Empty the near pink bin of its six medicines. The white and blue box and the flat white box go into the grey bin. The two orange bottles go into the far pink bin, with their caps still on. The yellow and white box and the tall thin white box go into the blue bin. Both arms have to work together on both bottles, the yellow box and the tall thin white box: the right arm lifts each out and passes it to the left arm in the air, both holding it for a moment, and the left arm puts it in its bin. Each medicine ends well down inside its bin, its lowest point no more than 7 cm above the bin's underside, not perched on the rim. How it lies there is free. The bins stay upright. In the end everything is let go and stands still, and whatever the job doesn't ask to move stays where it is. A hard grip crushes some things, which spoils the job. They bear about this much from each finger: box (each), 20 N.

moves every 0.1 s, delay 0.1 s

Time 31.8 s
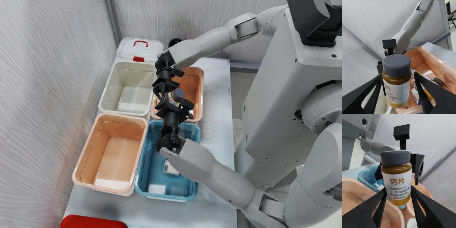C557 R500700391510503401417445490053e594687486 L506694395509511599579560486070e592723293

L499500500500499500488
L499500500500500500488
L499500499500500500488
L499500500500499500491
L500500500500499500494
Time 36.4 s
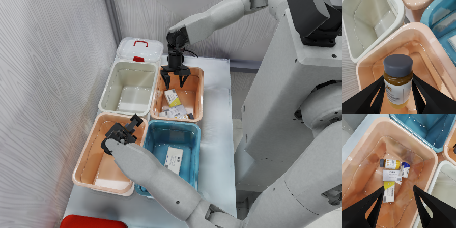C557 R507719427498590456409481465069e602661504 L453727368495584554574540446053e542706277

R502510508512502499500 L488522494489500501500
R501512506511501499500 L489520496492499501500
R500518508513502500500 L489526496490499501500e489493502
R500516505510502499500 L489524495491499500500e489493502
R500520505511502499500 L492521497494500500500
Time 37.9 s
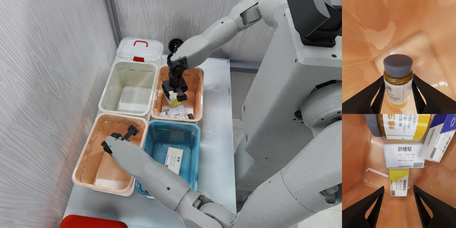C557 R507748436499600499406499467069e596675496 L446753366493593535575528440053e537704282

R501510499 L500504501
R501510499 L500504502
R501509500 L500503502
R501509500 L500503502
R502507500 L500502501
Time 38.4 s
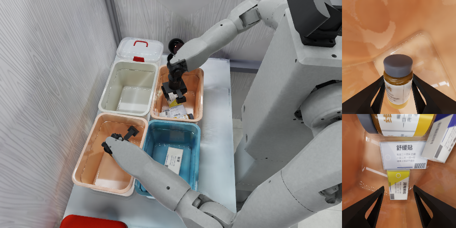C557 R507752436499600499405499468069e596676495 L446755367493593535575528440053e537704283

R501504499
R501502499
hold
hold
R500508500 L500500501501500500519
R499515500 L500500501501500500519
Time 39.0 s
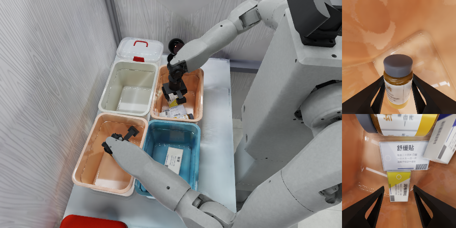C557 R507753436499600499406499467069e596677494 L446755367493593536574529439058e537704282

R500518499 L501489498500500500512
R502517498 L502478495
R501512499 L502467494
R501509500 L499463491501499500500
R500507500 L499465490
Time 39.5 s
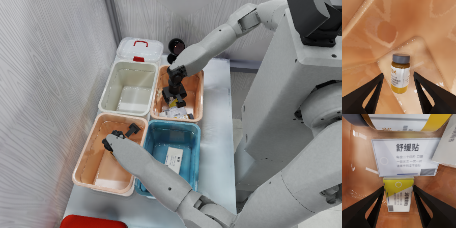C557 R507760436499600499405499467069e596679492 L448744366494593536574528439070e538704280

R501505499500500500495 L500464494506497501500
R501502499500500500495 L503463496511495501500
R501501500500500500492 L505470496510495501500
R500500500500500500492 L508475496511495501500
R500500500500500500494 L508474499513495500500
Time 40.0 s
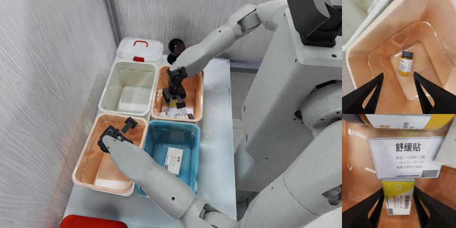C557 R507761436499600499405499467058e596680492 L449727364489586550577539449070e540704275

L508481499510496500500
L505485498508496500500
L504484499509496500500
L505485500508496500500
L505489500506497500500e507502494
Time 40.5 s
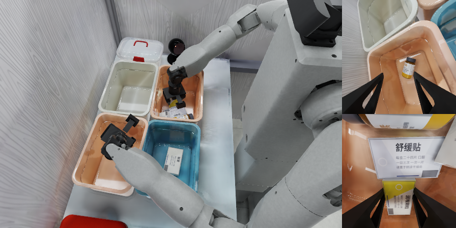C557 R507761436499600499405499467057e596680492 L451718364485576563580547462070e545707273

L503494500504499500500
L501495497503498500500
L501494498503498500500
L502493499504498500500
L501492500504498500500
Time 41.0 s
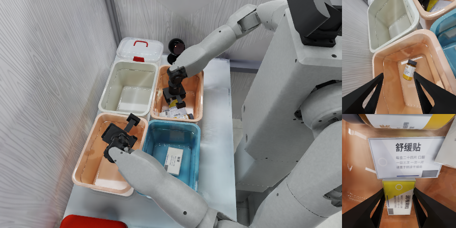C557 R507761436499600499405499467057e596680492 L452714365483572568580550467070e548708271

L502492500504498500500
L503493500503498500500
L502496500
hold
hold
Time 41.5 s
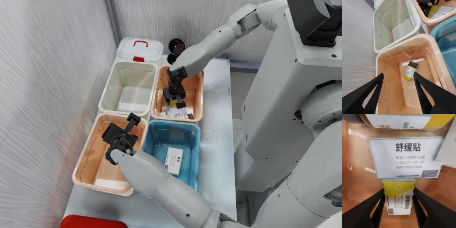C557 R507761436499600499405499467057e596680492 L453712365482569570581551471070e550709271

hold
R500490501 L504498501502499498507
R500480501 L508497502503498498507
R500469498498500499500 L511498504504498497505
R499462498496501499500 L512499504504498497500
R497465498495500500500 L510500504503498498500
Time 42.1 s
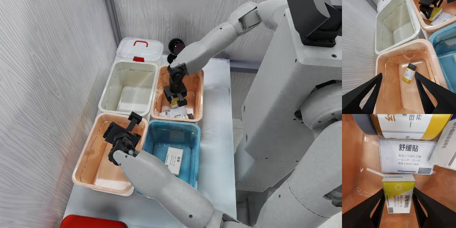C557 R508752434502600496406500467057e597677494 L456711366482566573584549476076e553710271

R500466495491500499500 L512498504503497497500
R504466490486500496500 L515496505504496496500
R502476494490499498500 L512497504504498498500
R502482494490499497500 L513499504504498497500
R504481488485499495500 L514498504504497496500
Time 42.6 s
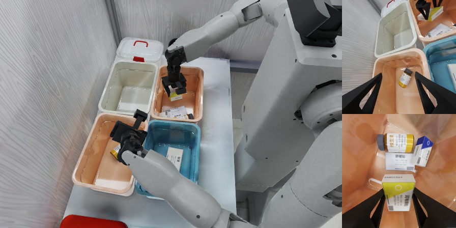C557 R508738430506597478406498467057e597671498 L461709367481562576587547484076e559713273

R499476486482499496500 L518496506505496496500
R496478488483499496500 L519496507506496496500
R496480487483500495500 L520497507506496495500
R496482485483500495500 L519497506505496495500
R495481482482499496500 L518496506505496496500
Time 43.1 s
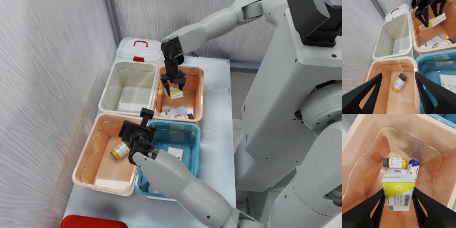C557 R507726422515583446406494466057e597672497 L471706370479556580591540496076e568717275

R494481480482499495500 L518495507506496496500
R493481480482499495500 L519496506506496496500
R492481479481499496500 L519497507505496495500
R491479479481499496500 L519497507505496495500
R491479480482499496500e489508492 L518495507506496496500
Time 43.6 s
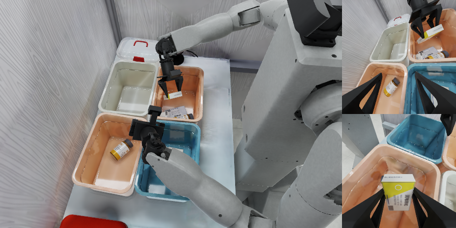C557 R506718413522562425406493466057e594678493 L478704373477551583594534505076e578720278

R491479479482499496500e488507493 L519495506506496496500
R490478480482499496500 L519496506505496495500
R489477480482500496500 L519496506505496495500
R491478478481499496500 L518495506505496495500
R493478479481499496500e488510489 L518496506505496495500
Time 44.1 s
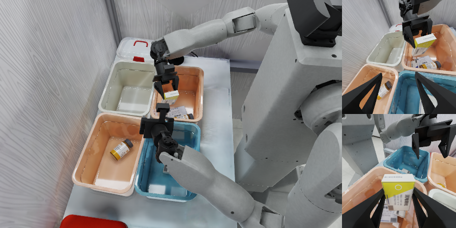C557 R502706402528529409406490468057e589684487 L488701376474544586595525516076e590722284

R491478479482499496500e487508490 L518496507505496496500
R491478481483499497500 L517496506505496496500
R489479482483500497500 L516496505505496496500
R495487485488499498500 L510498503503497497500
R496491487490499498500e491503495 L508499503502498498500e509500501
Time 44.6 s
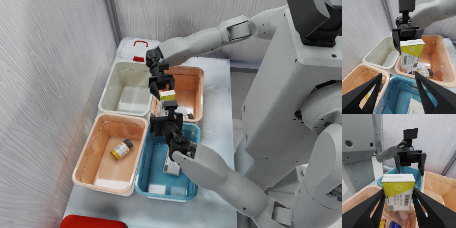C557 R499698393531502405406488469057e584689481 L494699378471540587595518524076e599723288

R496490488490499498500e491500497 L506498502502499498500e507500500
R494490492492500498500 L506498501502499499500
R493488494493500499500 L506499502
R496491493494500499500 L506500502501499498500
R497493493494500499500e494499498 L505499501
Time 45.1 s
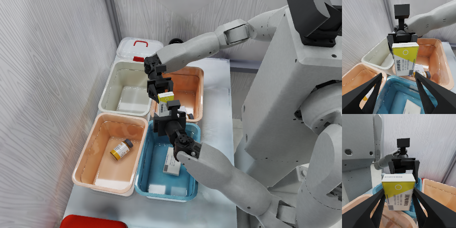C557 R498695389531489406405487470057e582691479 L497698379469538587595515527076e603723289

R497493494494500499500e493497500 L505498502502499499500
R497494495495499499500 L505499502
R495492497495500499500 L505499502501499499500
R497495497497500500500 L502500501
R499496498e497498501
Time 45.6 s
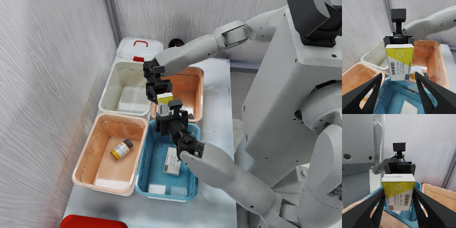C557 R497694387532482407405488470057e580692478 L498697379469537587595513528076e605723290

R499497500e498497503
R499497501
R499497502
R499497501
R499498501
R499499501
hold
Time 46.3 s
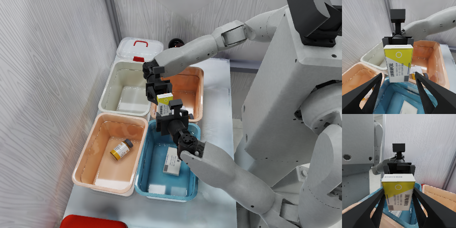C557 R497693386532482407406487470057e579691478 L498697379469537587595513528076e604723290

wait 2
L499502502497499498500
L499505505493498497500
L497505508493499498500
L494503508495499500500
L495504506496499500500
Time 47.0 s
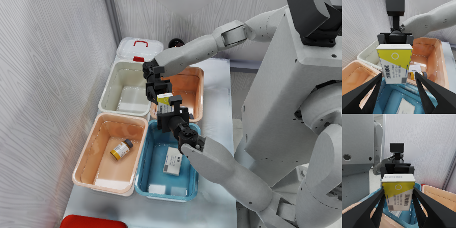C557 R497693386532482407406487470057e579691478 L498700383468546583595513529076e602723292

L496503503
L497502504e501501513
L497503505e503501516
L498502509
L498503507
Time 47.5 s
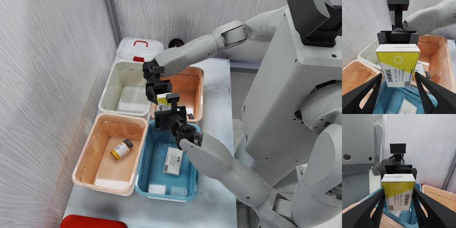C557 R497693386532482407406487470057e579691478 L496702385467547582594513530076e601723295

L498503504
L499501502500501500495
L499499501500501500495e501500507
L499499500500500500492e501500507
L500499502501500500492
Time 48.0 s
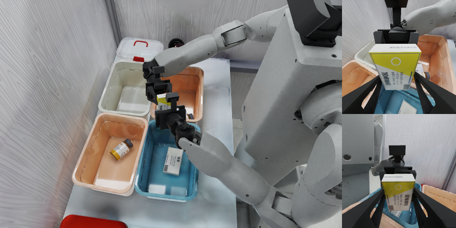C557 R497693386532482407406487470057e579691478 L496702387468548582595513530069e601723297

L500500500501500500492
L500501499500501500492
L500501500500501500494
hold
hold
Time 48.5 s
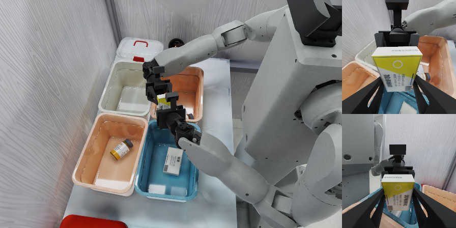C557 R497693386532482407406487470057e579691478 L496702387468547582595513530059e601723298

hold
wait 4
R500500500500500500518
R500500500500500500518
R500500500500500500511
hold
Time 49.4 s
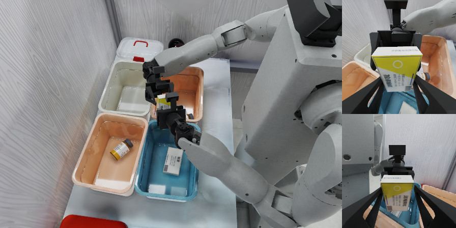C557 R497693386532482407406487470073e579691478 L496703387469547582595512529059e601723297

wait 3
R496502511 L503496494
R492504523 L505492488
R490508533503503497500 L508490479499499501500
R491510536507505494500 L510490474
R496508524506503496500e504482518 L508495482e510499496
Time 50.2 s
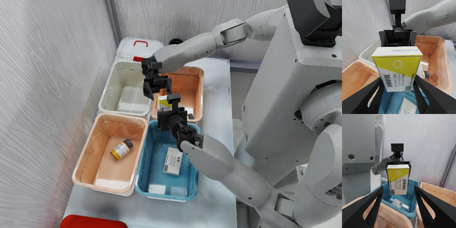C557 R494695397529484406404490472073e580688481 L498698380467547582594514529059e603723293

R501507514507505494500e508479521 L506503478494499502500e510498491
R504507508511508491500 L505505471491498505500
R506504505508505493500 L506503479494499504500
R509507506509505493500 L504507478492498504500
R509509502511507490500 L504509474490498505500
